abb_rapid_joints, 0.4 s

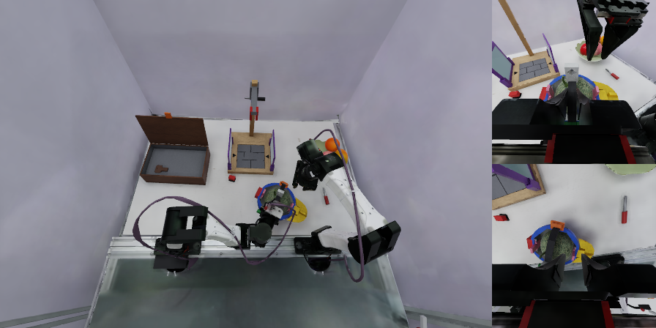R joints 22 72 71 -72 7 36, 213 -218 193, 30 -1 -95, -25 -97 -7, 38. L joints -91 106 48 56 -63 -1, 152 -117 164, 89 -46 -3, -46 -89 0, 18. Camera -132 25 973, 50 -2 -87, -1 -100 2
T_ROB_R: MoveAbsJ [21.9,71.9,71.2,-72.2,6.6,36.2], vmax, fine, tool0;
T_ROB_R: g_MoveTo 37.6;
T_ROB_L: MoveAbsJ [-90.5,106.2,47.7,56.0,-62.6,-1.2], vmax, fine, tool0;
T_ROB_L: g_MoveTo 18.0;

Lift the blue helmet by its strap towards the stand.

T_ROB_R: MoveAbsJ [29.0,81.7,80.2,-79.6,7.4,53.2], vmax, fine, tool0;
T_ROB_R: g_MoveTo 38.1;
T_ROB_L: g_MoveTo 0.0;
